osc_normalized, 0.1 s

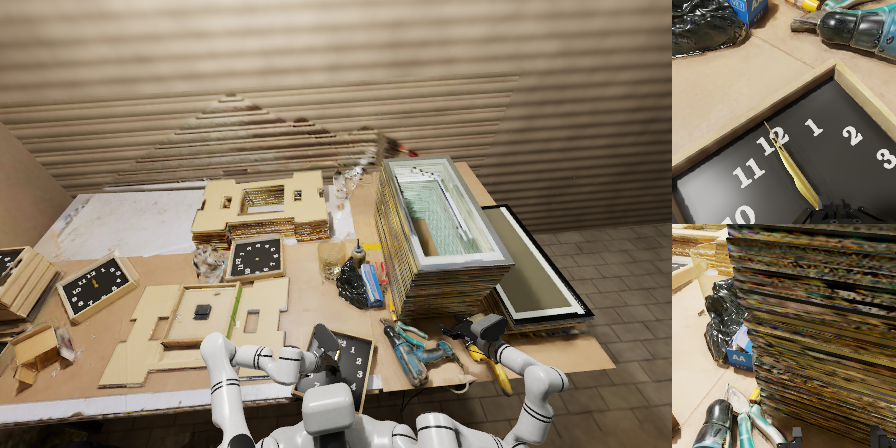R 325 -421 174, 73 30 -62, 38 -92 0, 62. L 266 -11 62, 24 -35 -91, -81 -59 1, 5. Camera -68 -17 1131, 69 -4 -72, -8 -100 -3

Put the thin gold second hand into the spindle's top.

[0.000, 0.000, 0.000, 0.000, 0.000, 0.000, -1.00, 0.000, 0.000, -0.015, 0.000, 0.000, 0.000, 0.99]
